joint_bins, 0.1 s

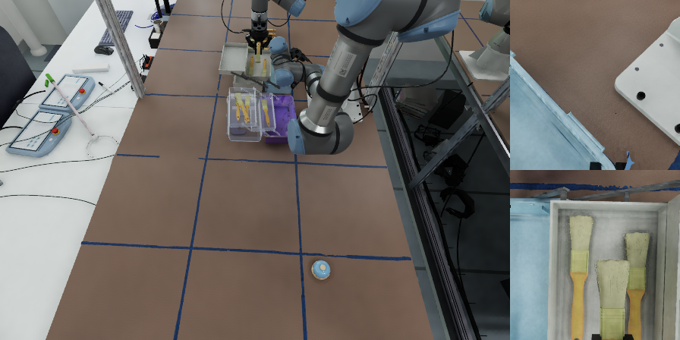R joints 33 -64 113 -100 111 -26, 385 -197 145, 0 -1 -100, 100 1 0, 21. L joints -17 -133 -88 -111 -121 51, 208 -54 56, -32 -30 -90, -69 72 0, 16. Camera 380 1118 1009, 0 -56 -83, -100 -3 2

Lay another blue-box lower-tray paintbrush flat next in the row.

128 128 128 128 128 128 0 128 128 128 128 128 128 0
